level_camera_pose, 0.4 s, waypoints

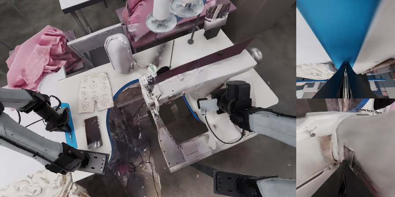R 273 622 232, -3 79 61, -28 -59 76, 0. L -468 698 89, 17 90 -40, 93 -1 37, 6. Camera 712, -6 94 34, 100 7 0
R568655308497579561472441576000 L383674272517590460593499537006

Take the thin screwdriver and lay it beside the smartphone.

R568656308497580560472441576000 L383674272517590460593499538000
